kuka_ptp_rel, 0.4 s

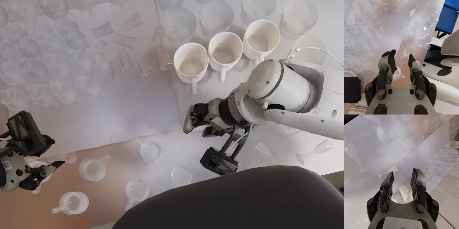R joints -21 -35 10 -116 -102 -57 -7, 322 -64 118, -1 56 -83, 50 72 48, 47. L joints 59 4 -48 -123 19 -38 -22, 314 228 202, 20 -67 -72, -94 -34 6, 30. Camera 189 18 971, 20 -4 -98, -21 -98 0

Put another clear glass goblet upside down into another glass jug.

R: PTP_REL {A1 24.30, A2 -14.26, A3 -26.50, A4 5.65, A5 -38.84, A6 12.54, A7 -31.79}
R: GRIP(48.0)
L: PTP_REL {A1 0.20, A2 10.44, A3 3.81, A4 0.52, A5 0.40, A6 3.73, A7 3.41}
L: GRIP(0.0)
